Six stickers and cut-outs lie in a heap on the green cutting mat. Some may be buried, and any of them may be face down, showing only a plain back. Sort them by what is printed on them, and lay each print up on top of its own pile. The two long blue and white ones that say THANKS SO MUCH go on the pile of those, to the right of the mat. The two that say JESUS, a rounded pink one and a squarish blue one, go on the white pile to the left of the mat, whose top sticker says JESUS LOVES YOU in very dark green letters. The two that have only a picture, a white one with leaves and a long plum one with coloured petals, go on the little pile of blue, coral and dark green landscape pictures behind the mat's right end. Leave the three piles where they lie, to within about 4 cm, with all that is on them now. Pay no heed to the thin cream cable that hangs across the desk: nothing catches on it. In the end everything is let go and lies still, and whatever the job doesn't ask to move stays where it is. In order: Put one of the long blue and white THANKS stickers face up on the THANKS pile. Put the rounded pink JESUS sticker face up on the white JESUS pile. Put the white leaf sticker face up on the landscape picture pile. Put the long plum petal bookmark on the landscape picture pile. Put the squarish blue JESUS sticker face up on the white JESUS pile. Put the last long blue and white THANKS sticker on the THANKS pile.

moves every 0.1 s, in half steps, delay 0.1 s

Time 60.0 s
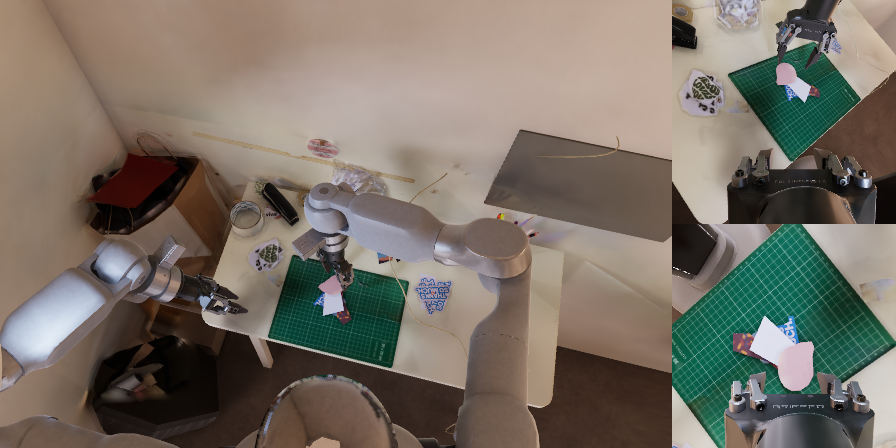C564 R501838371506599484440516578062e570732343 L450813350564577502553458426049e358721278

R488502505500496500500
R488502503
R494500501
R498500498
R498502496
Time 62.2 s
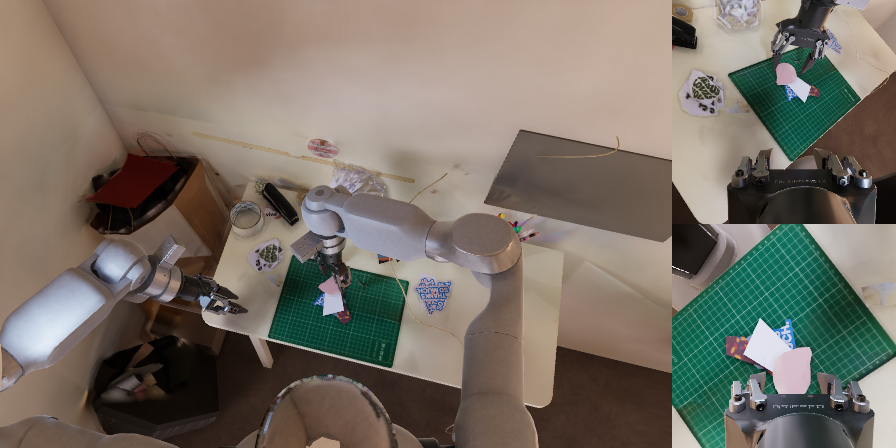C564 R501842372506599484438516577062e567730344 L450813350564577502553458426049e358721278

R500514496
R502512498
R502512498
R502512498e490498501
R500512498e490498501
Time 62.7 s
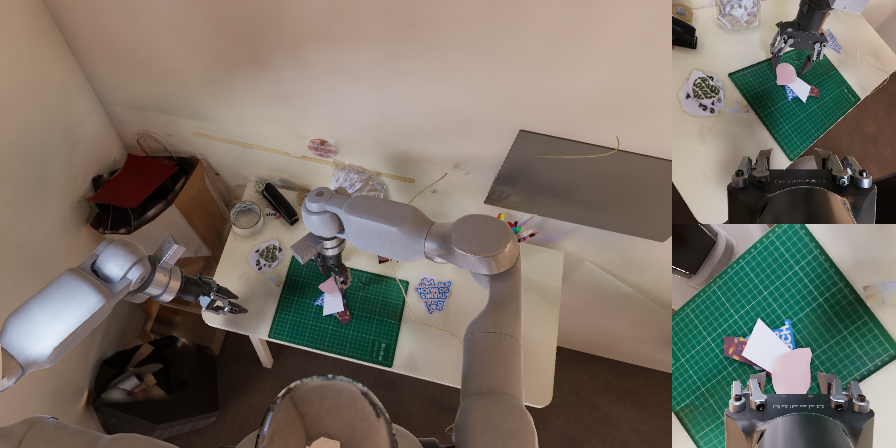C564 R500845371506599484438516577062e566730344 L450813350564577502553458426049e358721278

R502508502
R500500500
R500500500
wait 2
R500500500500500500492
R500500500500500500492
R500502500500500500494
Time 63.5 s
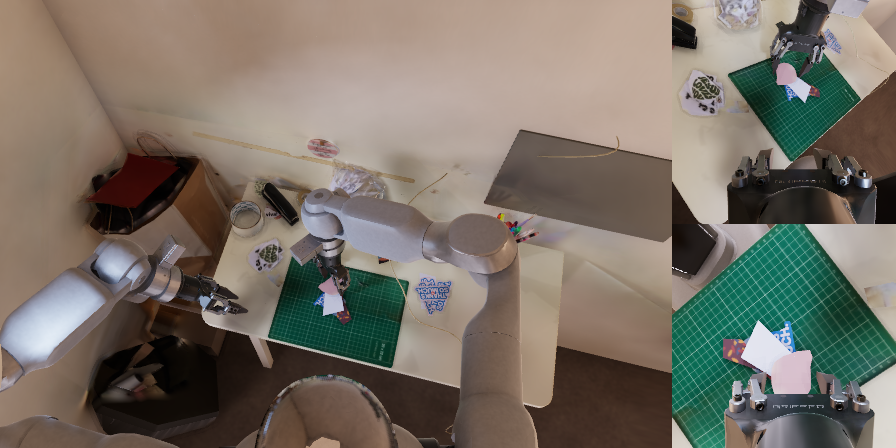C564 R500845371506599484438516577056e565730344 L450813350564577502553458426049e358721278

R502502500
hold
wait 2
R500502500500500500492
R500502500500500500492
R502502500500500500481
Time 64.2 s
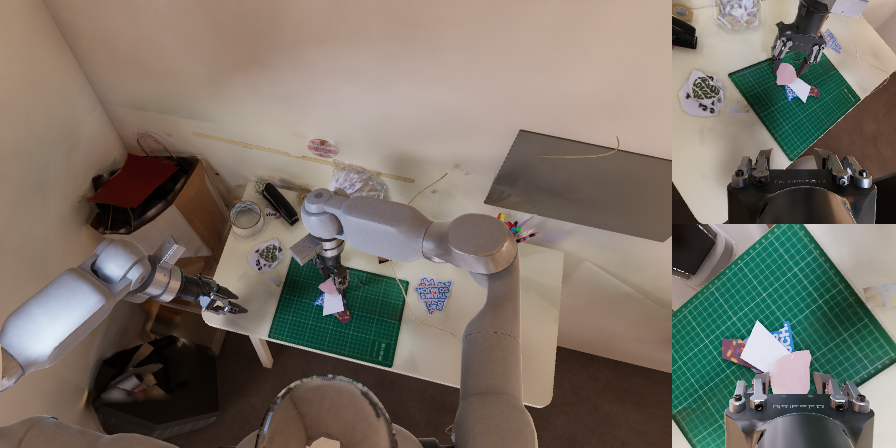C564 R500845371506599484438516577049e565730344 L450813350564577502553458426049e358721278

R502502498500500500485
R502502498500500500487
R502502498500500500487
R502502498498500500487
hold
hold
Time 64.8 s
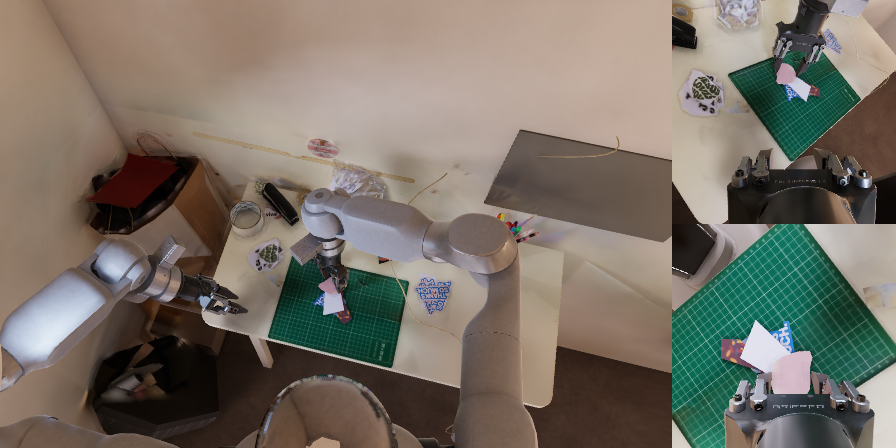C564 R500845371505599484438516577048e566730344 L450813350564577502553458426049e358721278

hold
hold
R500478496497506510490 L514500503495498490540
R500456496494510521490 L529500507488494481540
R498448500493512531490 L531506507484492478529
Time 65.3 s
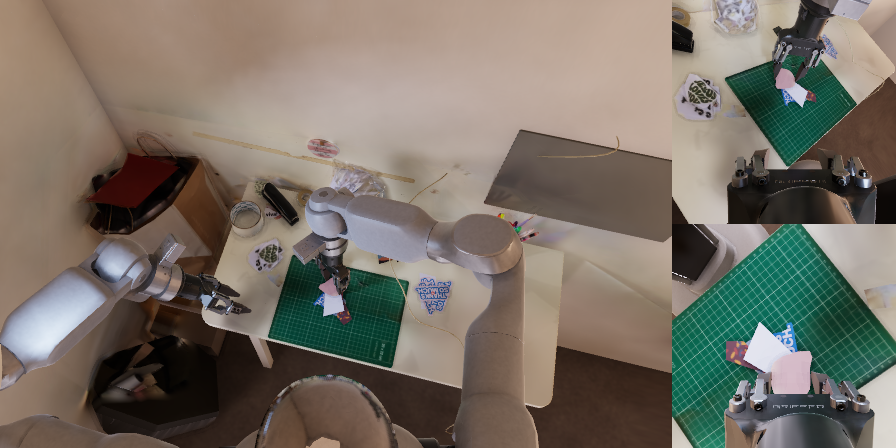C564 R501842370499598480440515579048e572730342 L454812351569572501551452428079e359722280

R492448503494514537490 L529508507484492480510
R496456498492516537490 L529508507484492480500
R497464492490516537490 L531504507484492478500
R497470490490514535490 L529506505484492480500e513504533
R497470492492514535490 L529508507486492479500e516504535
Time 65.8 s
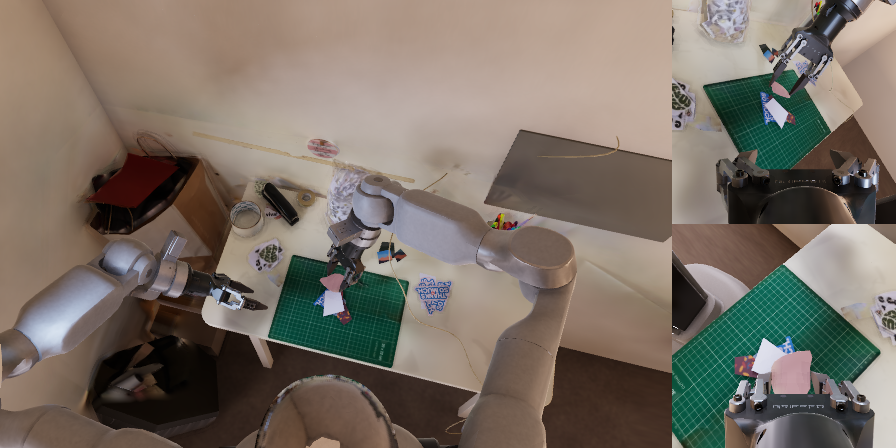C564 R500832368463589475449503586048e593733334 L464813353584555496542431441088e363726288

R497470492492516537490 L527504509486494479500
R499470490492516537490 L527506507484492480500
R499472492490516535490 L529508507484492480500
R497472492490514535490e545540451 L531506505484492480500
R499474494492516537490e543542449 L531504509486492479500
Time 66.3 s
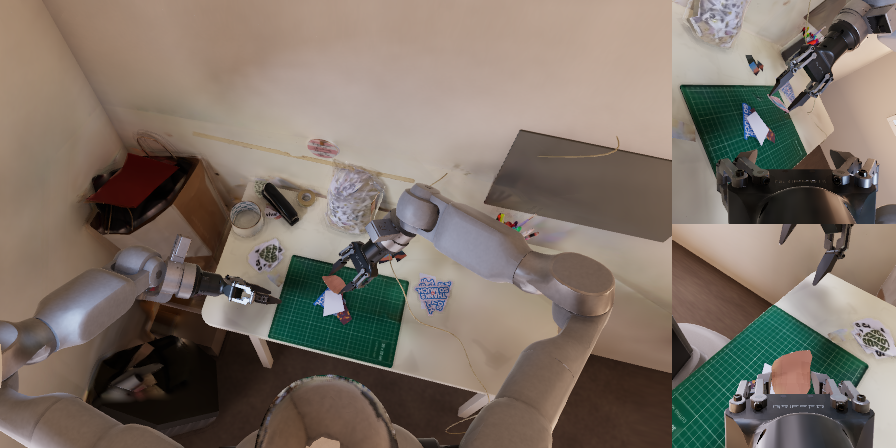C564 R500826365437573474459497591048e605739324 L471812354592539496532418453088e366730295

R501474494492518537490 L531504507486492479500
R503476494492516535490 L533506507486494479500e523524532
R499474492490514535490 L533506509484494478500e525526532
R502476496490516535490 L533508509484492480500
R504478498492518535490 L533508507484492480500
